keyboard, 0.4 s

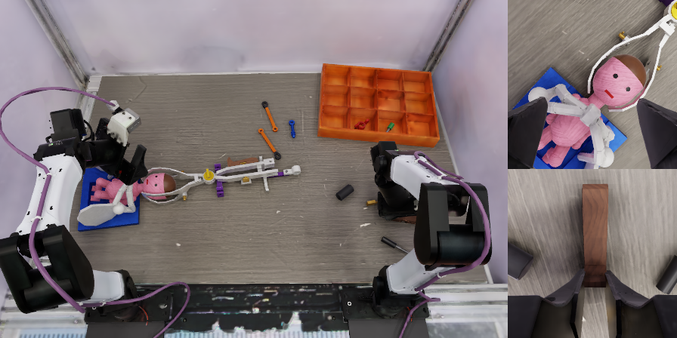R 349 941 391, 48 87 -9, -17 0 -99, 20. L -319 811 485, 44 71 55, 78 0 -63, 89. Camera 962, -1 87 49, 100 2 0

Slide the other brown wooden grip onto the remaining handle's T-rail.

R> x20
